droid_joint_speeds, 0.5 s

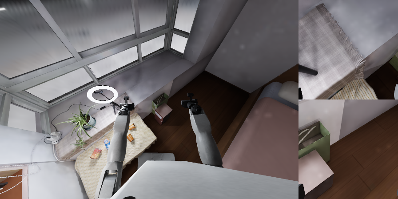R joints 5 -8 -1 98 1 -40 0, 604 -291 488, 80 -9 -59, 0 -99 15, 89. L joints -4 8 1 -92 6 40 -4, 599 303 436, 74 11 -66, 7 -99 -8, 89. Torso joints -135. Base. Camera 160 62 1188, 55 2 -83, 0 -100 -3

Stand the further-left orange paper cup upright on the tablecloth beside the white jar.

[0.00, 0.00, 0.00, 0.00, 0.00, 0.00, 0.00, 0.01, 0.18, 0.04, -0.02, 0.61, 0.63, 0.11, -0.38, 0.01, 0.000, 0.000, 0.000, 0.000]
